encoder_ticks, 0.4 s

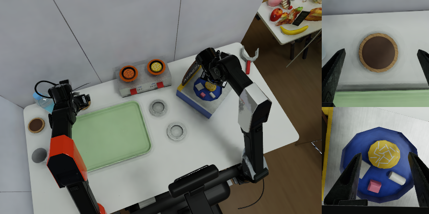R joints 11 126 -126 74 -20 53, 415 -310 128, 29 -30 -91, -72 -70 0, 58. L joints -4 133 -118 31 -1 -1, 560 292 78, 64 -4 -77, -6 -100 0, 92. Camera 91 58 903, 34 -13 -93, -35 -94 0
2170,3477,615,2895,1818,2649,58,2004,3559,710,2395,2038,2042,92

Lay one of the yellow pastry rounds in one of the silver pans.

2170,3465,680,2842,1819,2647,60,2003,3553,733,2370,2040,2045,93
